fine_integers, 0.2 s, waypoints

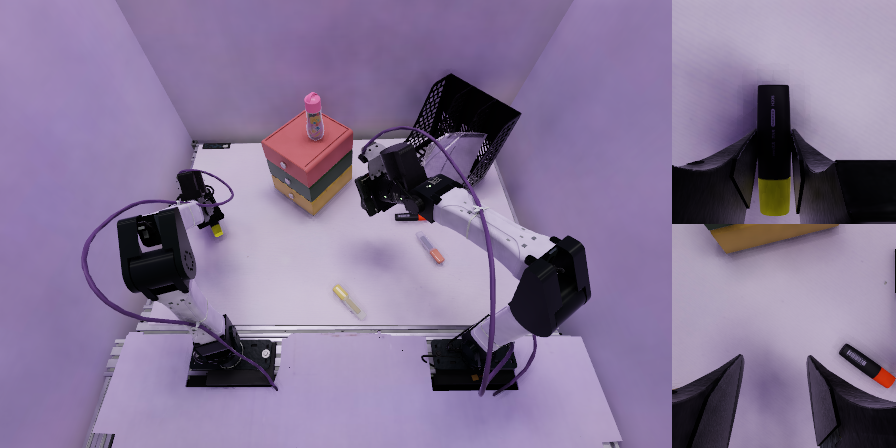R 356 -56 194, 61 45 -65, 59 -81 -1, 52. L 402 437 40, 57 33 -76, 51 -86 1, 27. Camera -127 20 854, 52 2 -85, 0 -100 -2
35580,-5597,19422,-25089,-8084,-11394,5230,40223,43659,3965,-26917,-7326,-10022,2652

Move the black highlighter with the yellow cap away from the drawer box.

33433,-12396,15827,-25490,-8083,-11000,5612,39834,43592,1765,-27225,-7020,-9703,4206
